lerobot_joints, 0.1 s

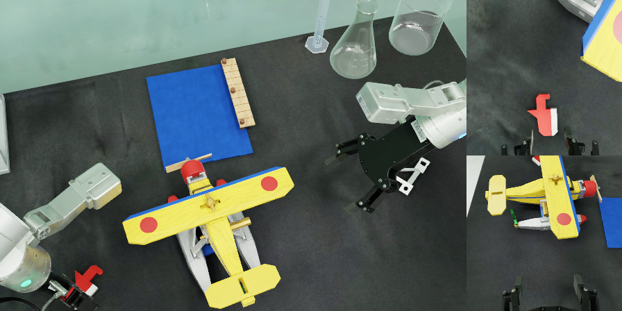R joints 96 52 -125 -74 59 -10 58, 445 -180 112, -2 72 -70, 100 4 1, 69. L joints -100 47 129 -99 -83 47 -6, 408 222 39, 11 -14 -98, -76 -65 1, 44. Camera 98 64 821, 51 -12 -85, -23 -97 0
{"right_j1.pos": 95.7, "right_j2.pos": 52.3, "right_j3.pos": -125.1, "right_j4.pos": -74.4, "right_j5.pos": 59.2, "right_j6.pos": -9.8, "right_j7.pos": 57.9, "right_grip.pos": 98, "left_j1.pos": -100.4, "left_j2.pos": 47.5, "left_j3.pos": 128.9, "left_j4.pos": -98.7, "left_j5.pos": -82.5, "left_j6.pos": 47.1, "left_j7.pos": -6.5, "left_grip.pos": 62}

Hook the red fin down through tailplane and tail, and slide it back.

{"right_j1.pos": 95.7, "right_j2.pos": 52.3, "right_j3.pos": -125.1, "right_j4.pos": -74.4, "right_j5.pos": 59.2, "right_j6.pos": -9.8, "right_j7.pos": 57.9, "right_grip.pos": 100, "left_j1.pos": -99.6, "left_j2.pos": 46.9, "left_j3.pos": 129.0, "left_j4.pos": -98.0, "left_j5.pos": -82.3, "left_j6.pos": 46.4, "left_j7.pos": -6.2, "left_grip.pos": 62}
